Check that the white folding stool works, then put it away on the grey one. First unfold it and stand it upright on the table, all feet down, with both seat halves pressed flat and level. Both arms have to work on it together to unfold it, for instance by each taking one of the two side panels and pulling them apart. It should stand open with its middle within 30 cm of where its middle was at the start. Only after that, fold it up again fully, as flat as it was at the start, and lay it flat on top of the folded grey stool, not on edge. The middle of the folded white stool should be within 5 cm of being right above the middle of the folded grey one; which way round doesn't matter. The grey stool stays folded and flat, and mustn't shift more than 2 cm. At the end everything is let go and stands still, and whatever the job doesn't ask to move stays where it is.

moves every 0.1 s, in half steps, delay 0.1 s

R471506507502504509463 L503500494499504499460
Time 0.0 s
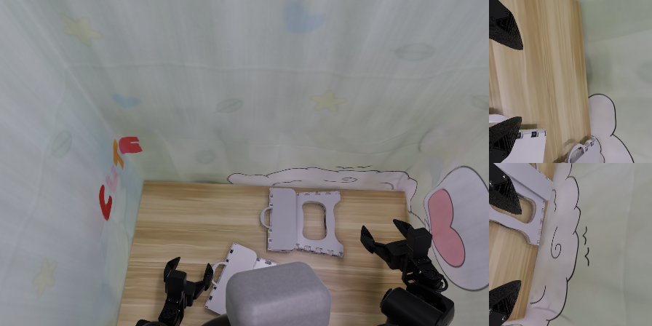C564 R600759335484556581598500520092e580753217 L459795313515558580598501480093e432723184

R443514514508508517463 L508500490497508497460
R426516517509508522468 L508500488497508497460e460484507
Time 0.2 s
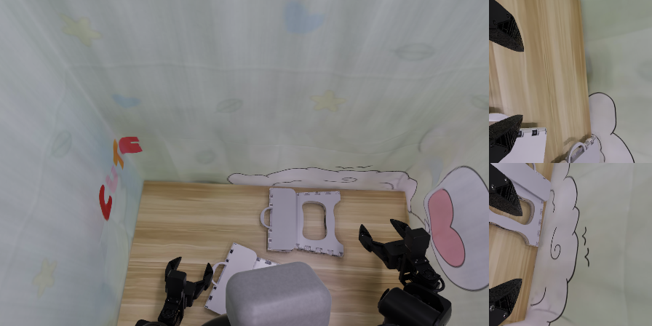C564 R597760336484554582598503518080e577753217 L459795313517558580598500479080e431722184

R429520511503506521484 L506502486497508497460e454482509
R432520508501506518500 L509504483497510500472
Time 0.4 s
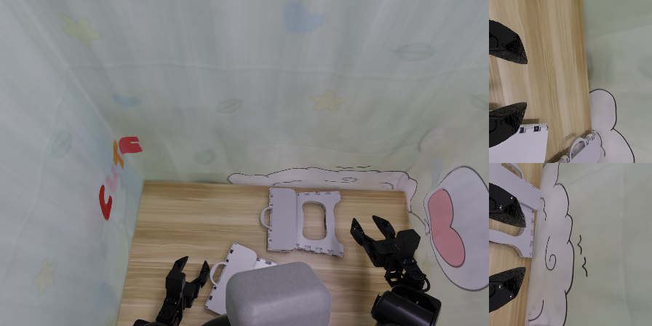C564 R589762338482551584598510515058e572753214 L460794312520558579597499476052e428721184

R430520510501506518500 L509504483496508498482
R429520505495504521500 L509504486496508498492
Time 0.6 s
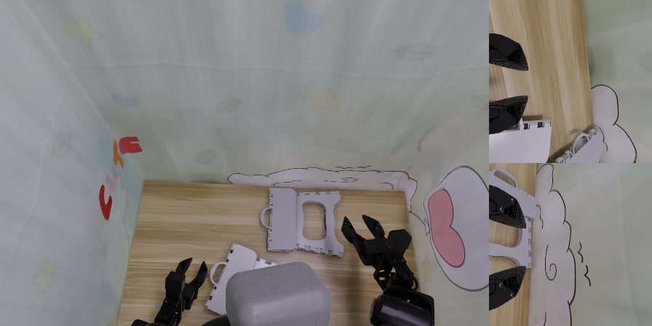C564 R583763339481549585598516513056e572752212 L461795310523559577596498473034e425720185

R428524504488504522500 L508504488499508499500
R432518505488504519500 L509506486499508499500
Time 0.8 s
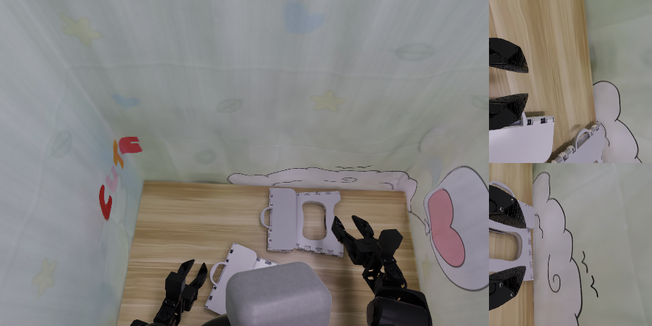C564 R575766339479550584596524510056e571752211 L462795309525559576596497471030e424719185

R430514507486502518500 L511510485496506498500e483492505
R429518505482500519500 L510510488496506498500
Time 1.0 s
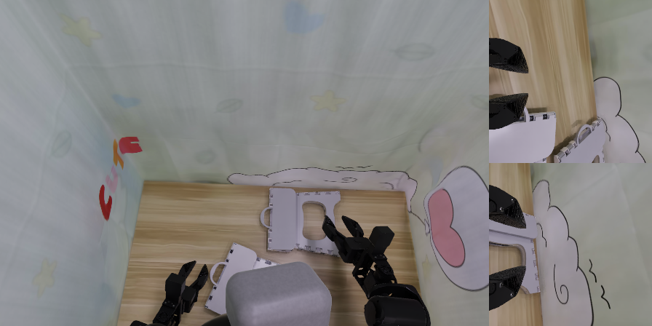C564 R568768340476552582595531507056e571753213 L463795308528560575595496468029e423718185

R444512507487500515500 L509508489
R446512506484500515500 L512512489499504499500
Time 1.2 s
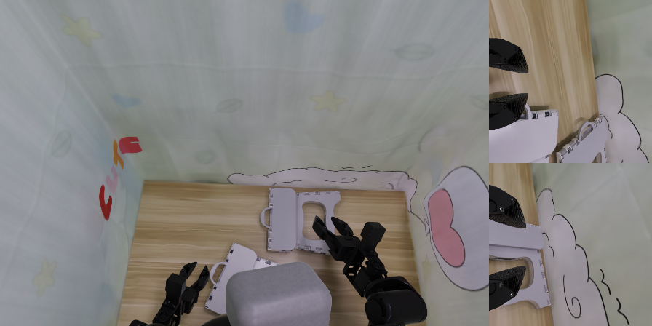C564 R561769340473555579592538505056e572754217 L464796307529560574594496467029e421718186

R435518500477500516500 L516514488499506499500
R455512504484498512500 L512512489
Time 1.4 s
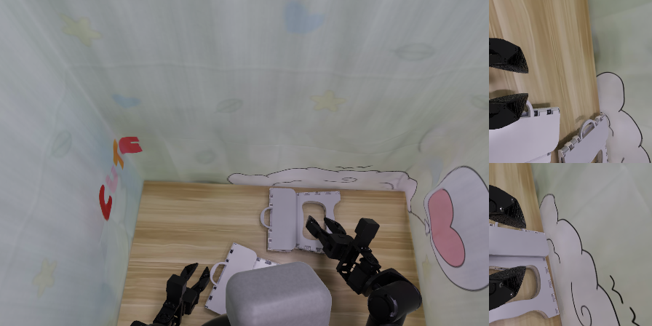C564 R555771340470559575590543502056e572755221 L465797306530560574594495466029e421718186

R452514498478496509500 L513510493
R441520486470498509500e507508558 L516512494499504499500
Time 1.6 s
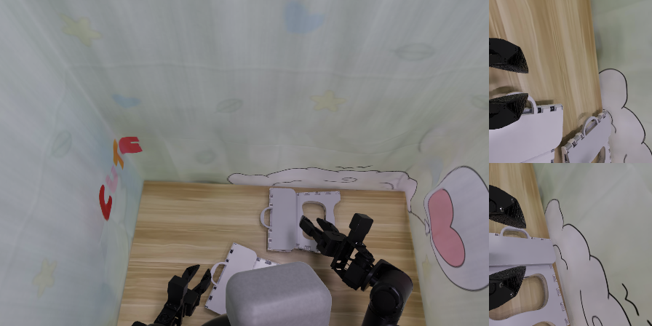C564 R551772340468563571589546499056e572756226 L466798305531561573593495464029e420718186

R433520480466494504500e527504559 L519516491
R439524472465490500500 L516516491499504499500
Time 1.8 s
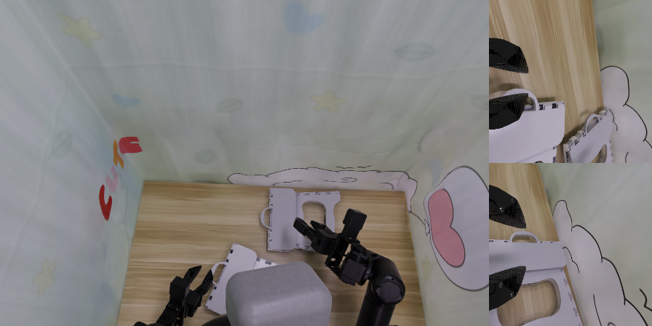C564 R545774338466570563587548494056e573757231 L468800304532561572593494463029e421718186

R451520467465486494500 L517516489497504497500
R462518464466486490500e579488547 L519516491
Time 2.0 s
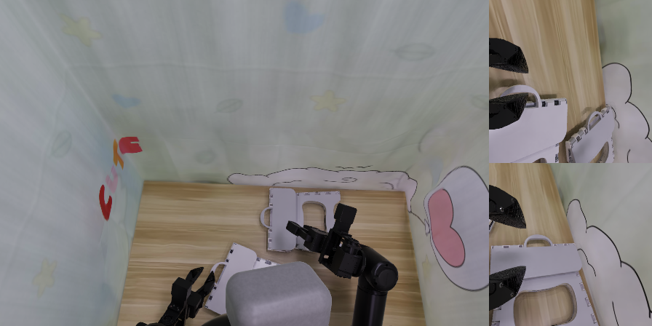C564 R540776334465577552588547491056e578756236 L469801303534561572592493462029e421719186

R471516462471486486500e632466553 L513510496
R479518457472486482500 L506504497
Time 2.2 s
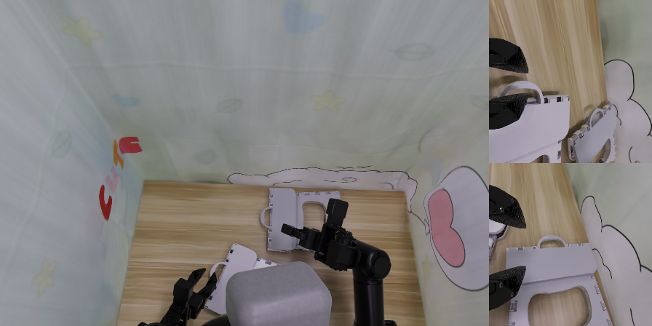C564 R536778331465584541590543488056e587754241 L471802302535561571592493461029e421719187

R482518451473484479500
R485516451471484480500e615414599
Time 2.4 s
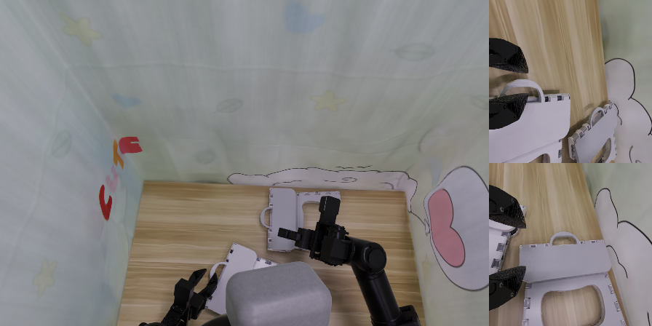C564 R534780326469590531592537488056e601749248 L471803302535561571592492461029e421719187

R490518447473484479500
R493520444473488479500
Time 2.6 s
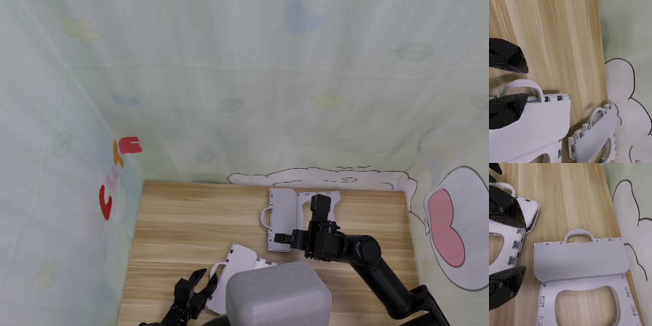C564 R533781321473594519595530488056e611740257 L471803302535561571592492461029e421719187

R491526437475494482500
R497530438478498482500
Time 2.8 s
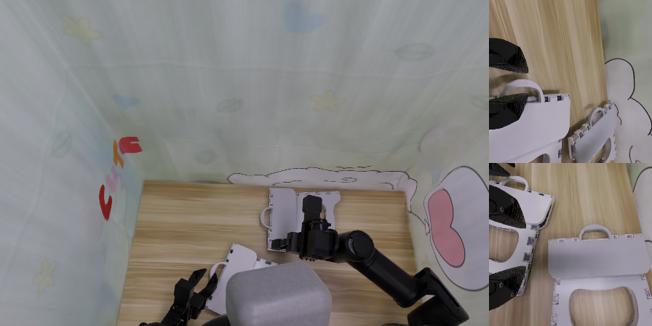C564 R531784315478597509597523488056e616734265 L471803302535561571592493461029e421719187

R494524443482498486500e511458547
R498524448489504488500e509474524
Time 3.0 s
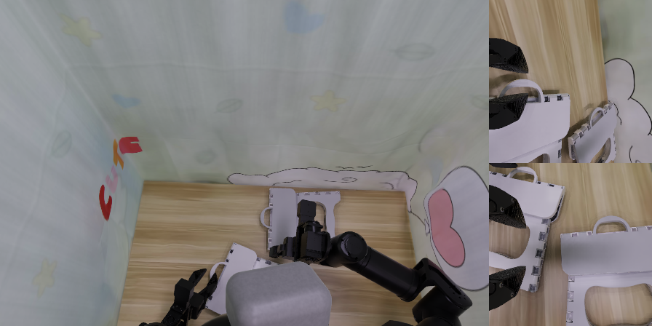C564 R531787309484599501598516487056e618729270 L471803302535561571592493461029e421719187

R500530441493510490500
R499534431495512491500
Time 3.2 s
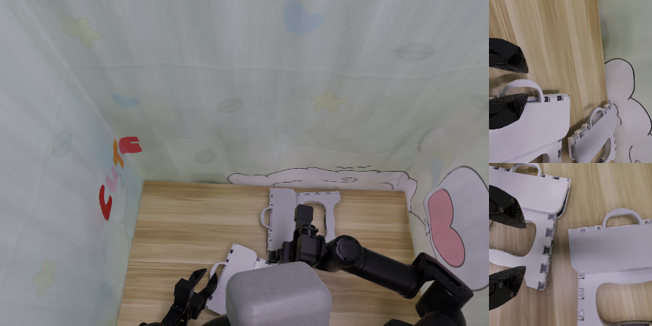C564 R531789304487599499598512483056e618727272 L471803302535561571592493461029e421719187

R499536428497516494500
R502538428500518494500e508508476
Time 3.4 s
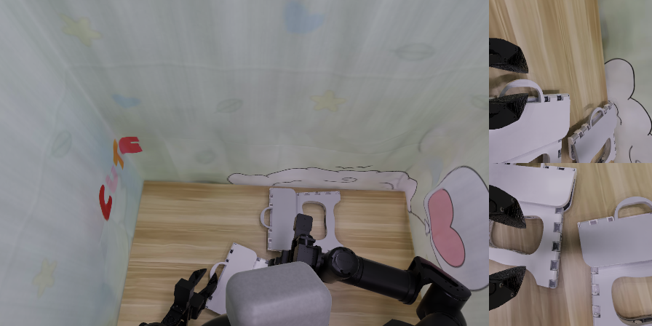C564 R531792298490600499597509477056e619728270 L471803302535561571592493461029e421719187

R502536431500516494500e504508478
R499522452500508497500
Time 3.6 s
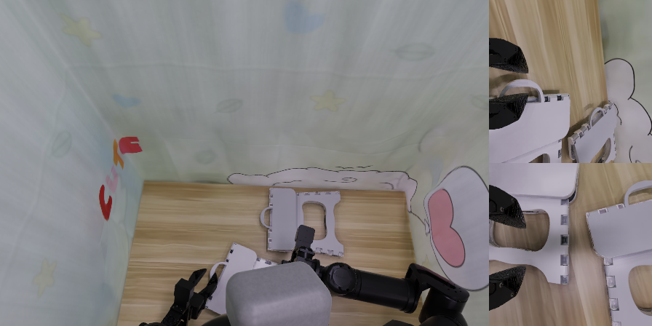C564 R531796292492600501595508470056e619729268 L471803302535561571592493461029e421719187

R500520462499506499500
R501522469499508499500
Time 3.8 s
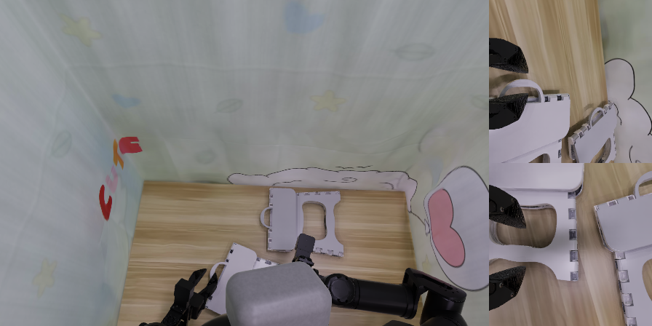C564 R531798288493600501594507468056e619730266 L471803302535561571592493461029e421719187

R502522466499506499500e500500500
R500518473499504499500e500494508
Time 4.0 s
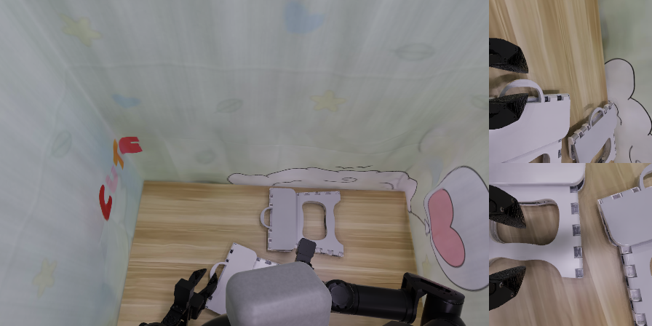C564 R531800285493600501593507465056e619731265 L471803302535561571592493461029e421719187

R501514480501502499500
R499510487
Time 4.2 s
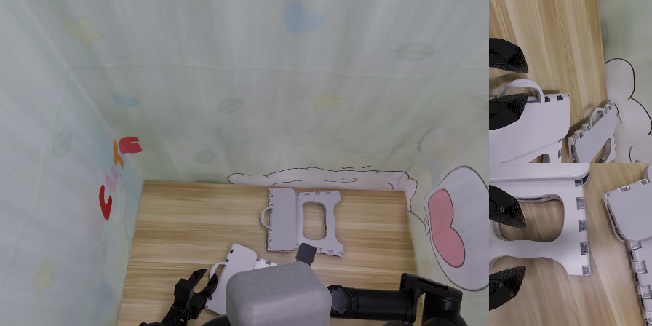C564 R531802283494600501593506464056e619731265 L471803302535561571592493461029e421719187

R499508484500502500500
R499508487e497494514
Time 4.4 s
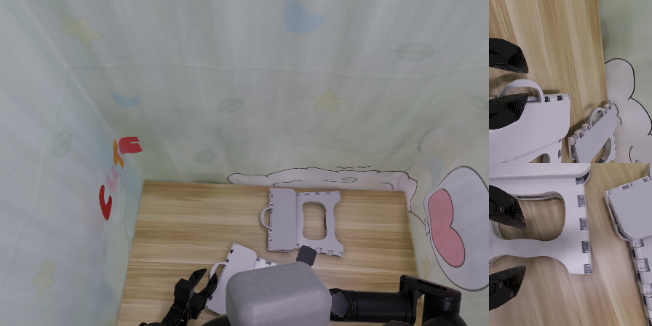C564 R531803282494600502593506463056e619731265 L471803302535561571592493461029e421719187

R499508487499504499500e496492520
R500506492
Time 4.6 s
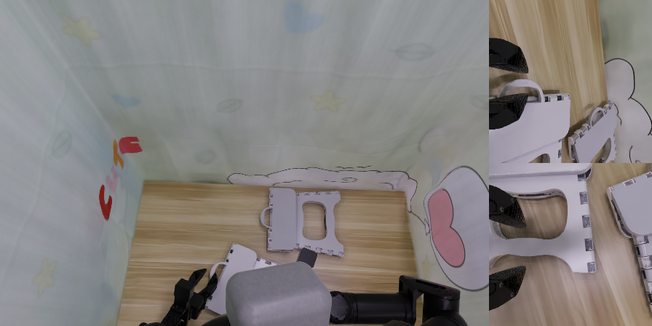C564 R531804280494600502592506462056e619731265 L471803302535561571592493461029e421719187

R498506491
R499504496
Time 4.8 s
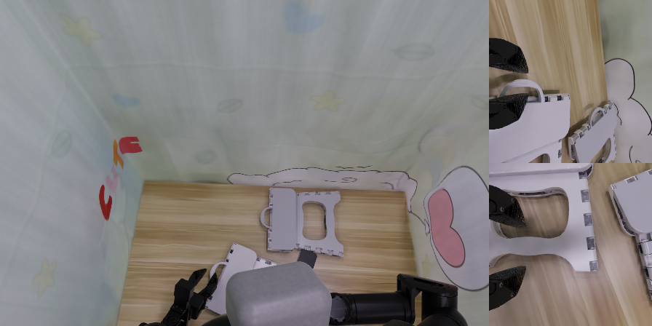C564 R531804280495600502592505461056e619731266 L471803302535561571592493461029e421719187

hold
hold
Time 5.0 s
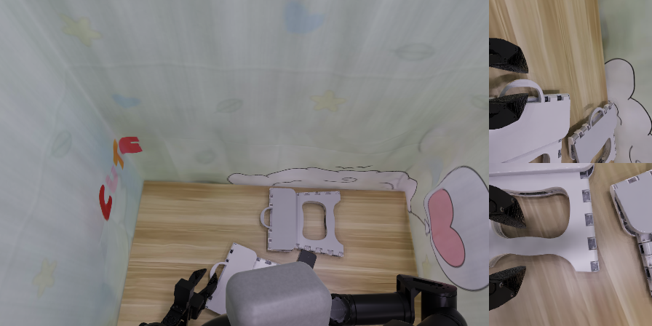C564 R531804279495600502592505461056e618731266 L471803302535561571592493461029e421719187

hold
R499520496 L504512507500502500500
R496534496501502501500 L507522513
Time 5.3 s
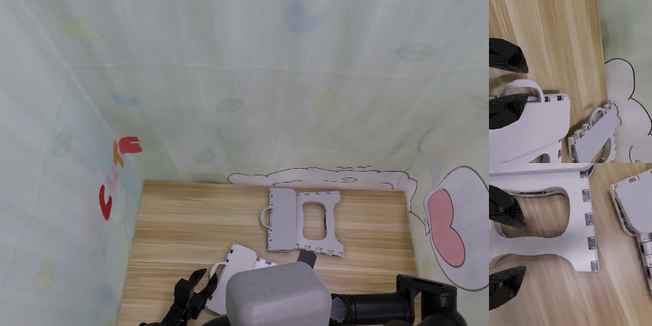C564 R531805279495600502592506461056e618731266 L471803302535561571592492461029e421720187

R498536491 L508522517
R499528493 L508516515500502500500
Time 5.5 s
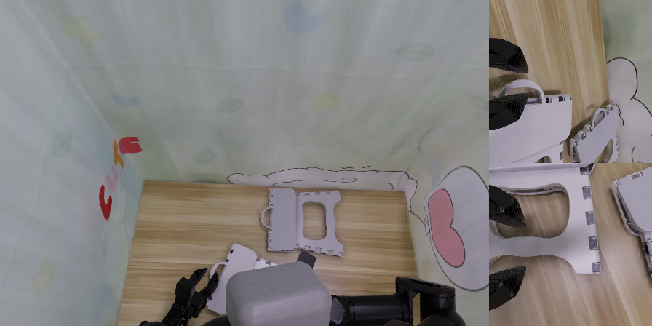C564 R530809279494600502592506461056e618732265 L472805304535561571592493461029e421722188

R499522496e491500514 L507514513
R499518499e492498518 L507514513
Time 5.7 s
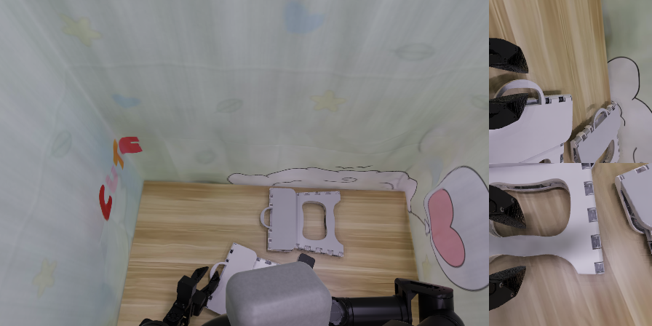C564 R530811278494600502592506460056e617732265 L472807305535561571592493461029e421724190

R500514503 L507512510
R500512503 L505510509
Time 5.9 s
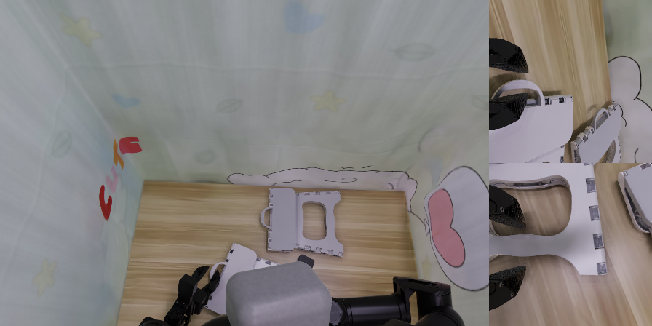C564 R530813278494600502592506460056e617732267 L473808306535561570592493460029e422725191

R500508503 L503506506
R500502500501500499460 L503506506
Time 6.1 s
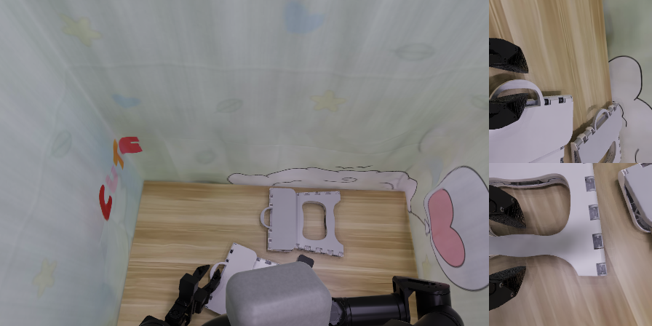C564 R530814278494600502592506460056e617732267 L473809307535561571592493460029e422726191

R500500500500500500460e495494518 L505510506
R499500499500500500460e496490522 L505510506
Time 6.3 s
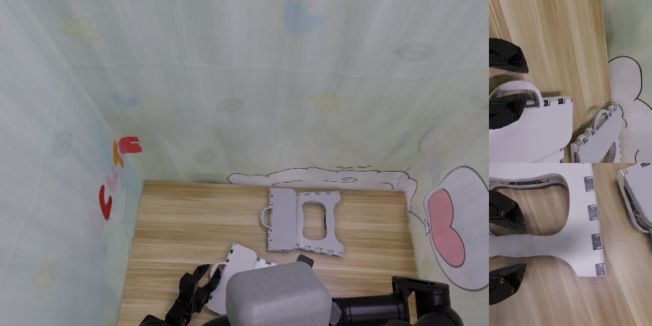C564 R530814278494600503591506460041e616732267 L473810307535561571592493460029e422727192

R501498501501498499468 L506508500500502500471
R500498500500498500468 L504508496499502501471
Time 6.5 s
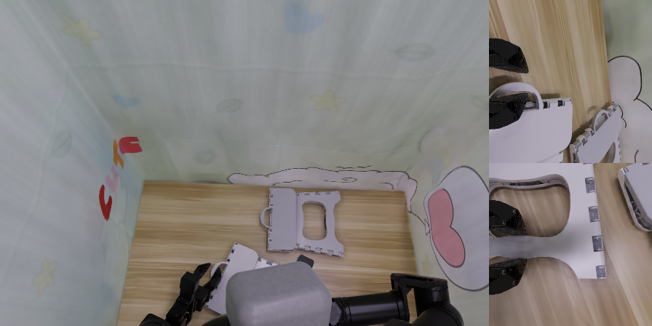C564 R530814278495600503591506460033e616731269 L474810308536561571591493460025e422728192

R500500500500500500468 L499508499499500501480
L494508500499500501486
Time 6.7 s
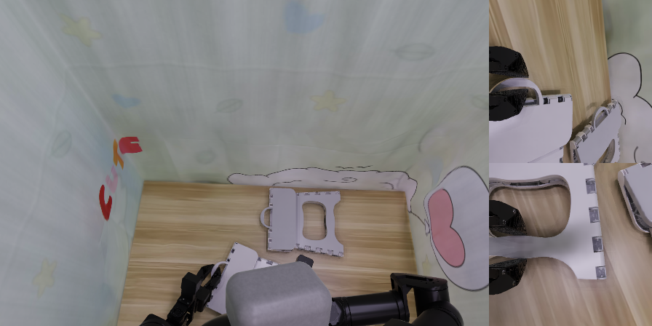C564 R530814278495600503592506460033e616731269 L475810308537561571591492459015e422728192

L494508500499500501486
L494508500499500501486
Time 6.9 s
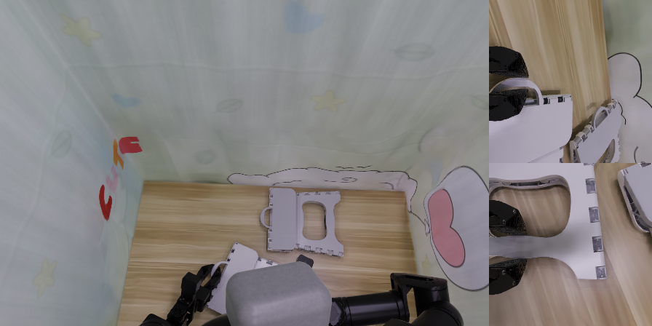C564 R530814278495600503592506460033e616731269 L475810308537561571591492459015e422728192

L493506498
L493506498
L493508498
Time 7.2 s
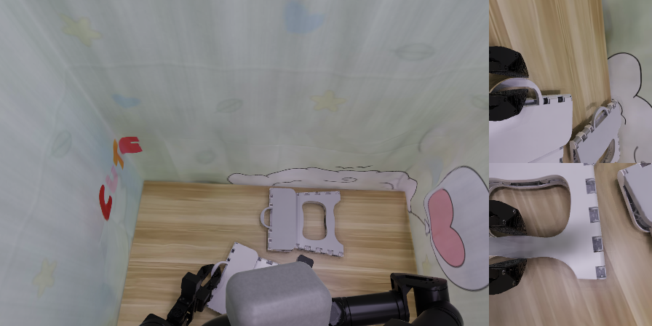C564 R530814278495600503592506460033e616731269 L475810308537560571591492459015e422728192

L494506500
L494506500
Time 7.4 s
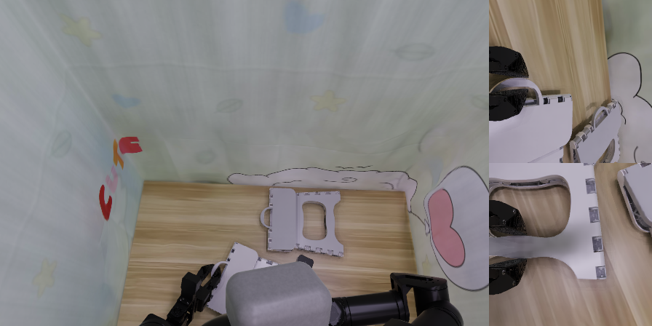C564 R530814278495600503592506460033e616731270 L475810308537560571591492459015e422728192

R478486509500496503490 L470488500499496501490
R457472518501494504490 L445470502497492500490
R447464525504492507490 L433458507500490500490
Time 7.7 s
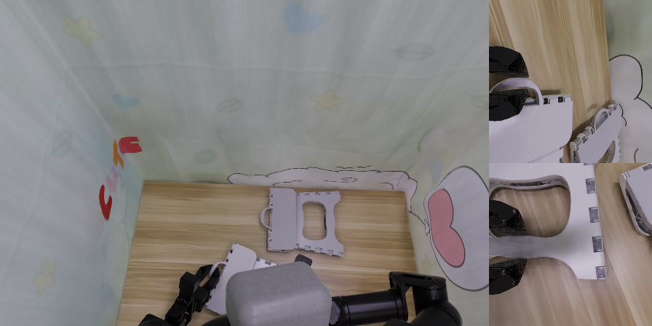C564 R528813279494600502592506462033e615732271 L472809307536561570592491461015e422727191

R445464526504494507490 L436452513500492500490
R444462524504494507490 L436452513500494500490
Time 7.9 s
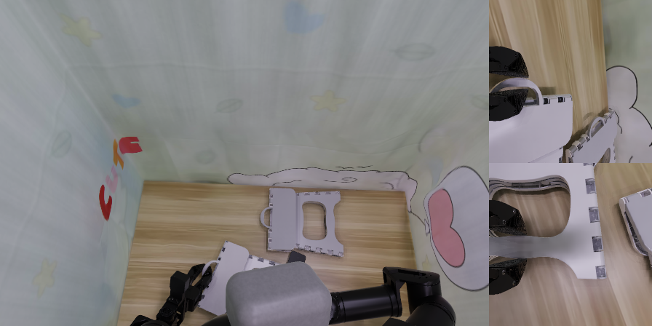C564 R522810281492600503593509464033e612732274 L466805308534562571593490464015e421723190

R444464524504496507490e464492547 L436448516503496500490
R442468526502496509490e461490549 L437452517501496499490
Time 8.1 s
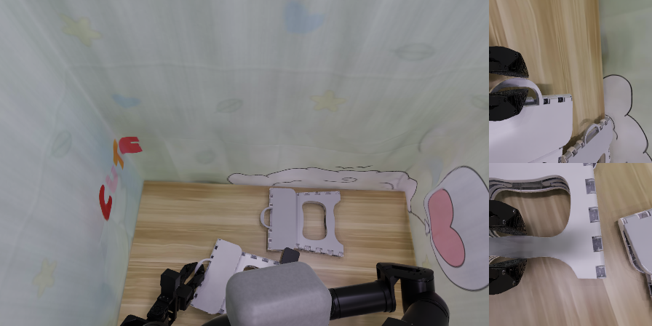C564 R516806283489599504593512466033e608733277 L460801308533562571593489466015e419721188

R442470529504496507490 L437452523
R442470529504498507490 L439452526
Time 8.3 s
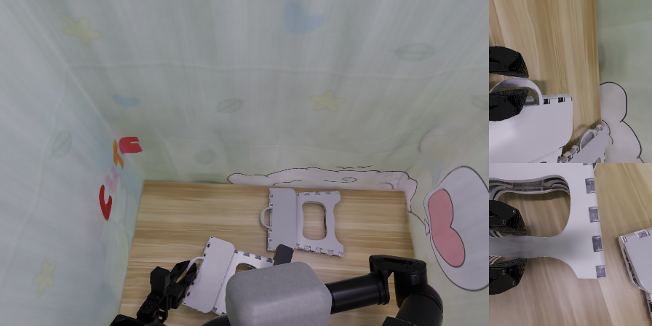C564 R511803285486599504593515467033e604732281 L454797309533562571594488467015e418718188

R443470530504500507490 L443450530503500500490
R446470536505500509490e464484541 L445448534503498497490
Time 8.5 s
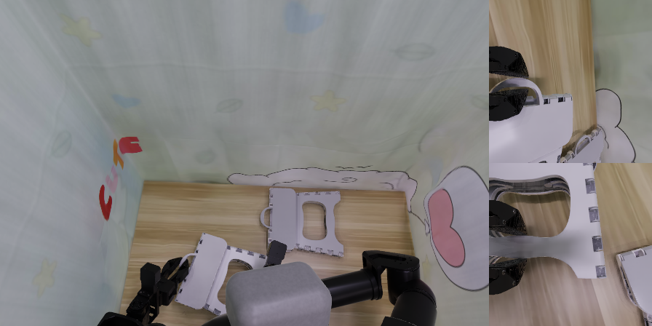C564 R505801287483598505593518468033e600732284 L449793311533562571594487468015e416717188

R449470539505500509490e467476544 L449446539
R462470554505496509490 L461442546504496499490
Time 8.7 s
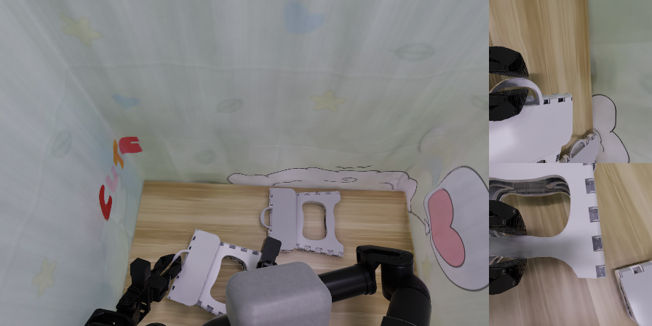C564 R499798290480598506593521469033e597731287 L443790314533562571594486468015e415717189

R473472565504492510490 L471440548501492499490
R480472570505490512490 L479436551504492499490
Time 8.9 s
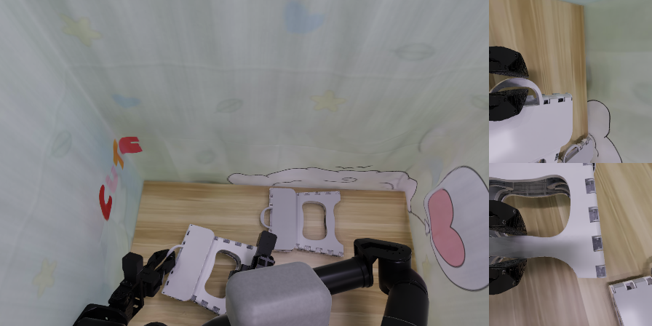C564 R495795295476597507592525471033e596729291 L439786317532563571595485471015e413718191

R493472572505488512490 L492434548506488497490
R504474575504486513490 L505434544506486497490
